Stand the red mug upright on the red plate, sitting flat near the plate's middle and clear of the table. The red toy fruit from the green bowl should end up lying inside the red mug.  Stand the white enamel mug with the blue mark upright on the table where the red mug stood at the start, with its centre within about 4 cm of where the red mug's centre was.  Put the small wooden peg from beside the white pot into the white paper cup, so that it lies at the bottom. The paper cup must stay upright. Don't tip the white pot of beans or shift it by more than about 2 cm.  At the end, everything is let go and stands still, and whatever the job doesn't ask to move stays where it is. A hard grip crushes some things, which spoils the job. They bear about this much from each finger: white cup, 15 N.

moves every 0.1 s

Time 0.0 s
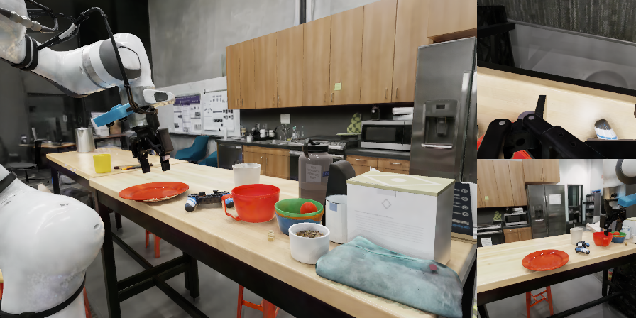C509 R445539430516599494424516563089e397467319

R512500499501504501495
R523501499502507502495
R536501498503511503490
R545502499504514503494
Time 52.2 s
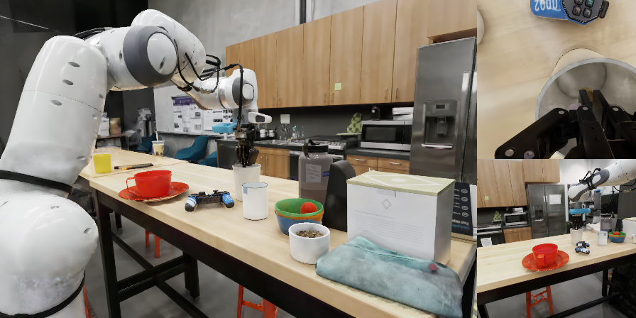C509 R504555492498600497453502588011e447473389

R501513500502500498490
R501511500502500498490
R501509500503500498490
R501506500503500498490
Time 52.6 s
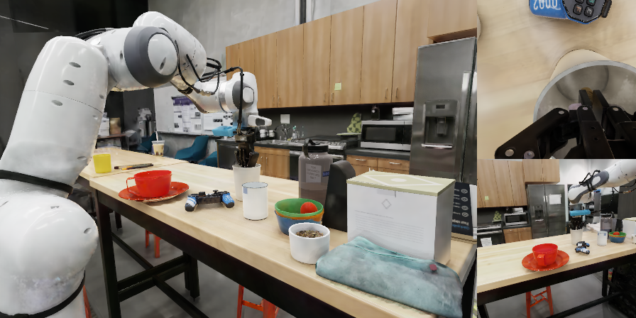C509 R504557492498600497453501588011e447473389

R501504500502500498490
R501503499
R501503499
R500502499
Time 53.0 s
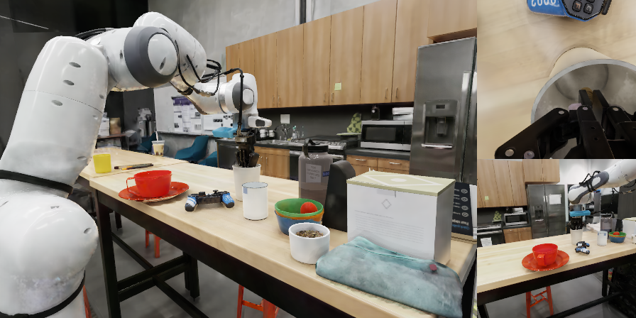C509 R504558492499600498453501588011e447473389

R499501497
R499499497
R499497497
R499497497
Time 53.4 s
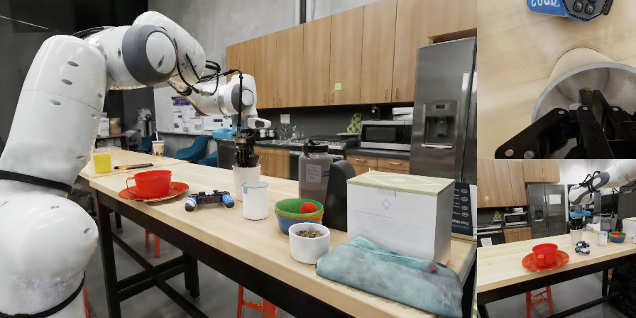C509 R504558492500600499453501588011e446473389

R500498498
hold
hold
R501501501
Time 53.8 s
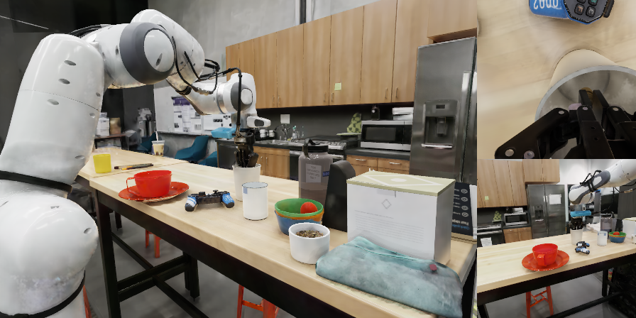C509 R504558491500600499453501588011e446472388

R501501501
hold
R501501502
R500501502
R500501502
R500501502
R500501502
R500501502
R500501502
R500501502
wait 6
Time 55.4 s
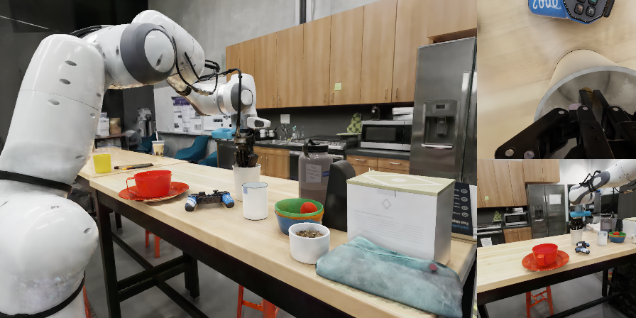C509 R504558492500600499453501588011e446472388

R501499501500500500514
R501499500500500500506
R501500500500500500506
hold
